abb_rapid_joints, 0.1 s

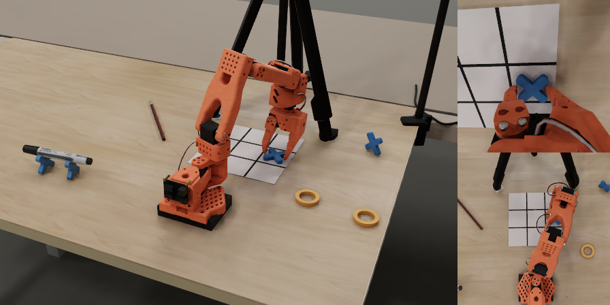R joints 20 27 -1 71 111, 198 -65 15, -12 6 -99, -4 -100 -5, 35. Camera -677 -368 565, 78 36 -51, 42 -91 0
MoveAbsJ [20.4,26.7,-0.7,71.3,111.0], vmax, fine, tool0;
g_MoveTo 35.3;

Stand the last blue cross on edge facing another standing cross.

MoveAbsJ [19.2,26.0,0.8,70.6,110.8], vmax, fine, tool0;
g_MoveTo 20.3;
